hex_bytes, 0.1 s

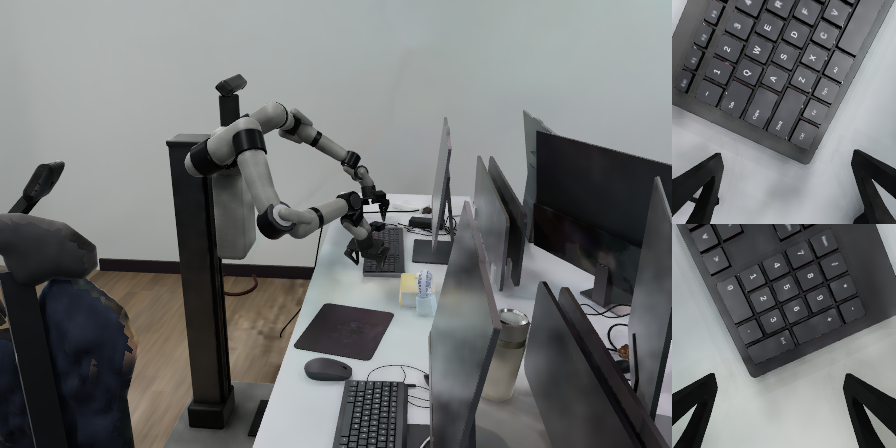R 109 778 1753, 19 93 33, 87 0 -50, 87. L 144 781 2185, 14 93 -35, -92 -1 -38, 89. Camera 822, 0 34 94, 100 0 0

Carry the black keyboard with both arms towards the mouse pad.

7E280E83380080080003B7F27FA834802807800020
